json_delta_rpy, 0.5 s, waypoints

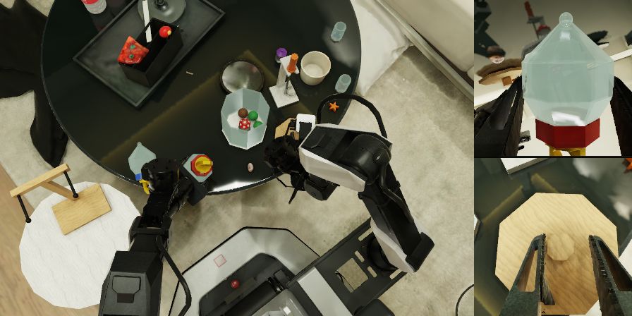R 347 -354 46, 56 -54 -63, -67 -74 4, 32. L 423 -87 84, 34 -68 -66, 94 16 31, 66. Camera 167 -18 992, 23 -17 -96, -59 -81 0

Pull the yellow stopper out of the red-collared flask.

{"right": {"position": {"x": -8.4, "y": 73.8, "z": 61.0}, "rotation": {"roll": -0.7, "pitch": 5.0, "yaw": 32.0}, "grip": 0.30}, "left": {"position": {"x": 0.2, "y": -0.1, "z": 0.2}, "grip": 0.51}}
